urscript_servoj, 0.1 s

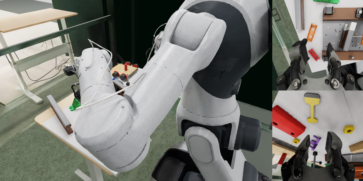R joints -14 -27 -16 -104 155 -1 -54, 343 -280 52, 9 5 -99, -78 63 -4, 40. L joints 74 -20 -65 -125 23 25 -57, 392 286 216, 48 -13 -87, -26 -97 0, 45. Camera -114 660 698, 44 -67 -60, -83 -55 0
servoj([-0.2359, -0.4785, -0.2731, -1.8098, 2.7020, -0.0173, -0.9359]) # right
rq_move(170) # right
servoj([1.2830, -0.3484, -1.1390, -2.1877, 0.4049, 0.4388, -0.9923]) # left
rq_move(160) # left

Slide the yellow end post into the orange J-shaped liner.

servoj([-0.2309, -0.4867, -0.2690, -1.7819, 2.7265, -0.0132, -0.9589]) # right
rq_move(168) # right
rq_move(159) # left
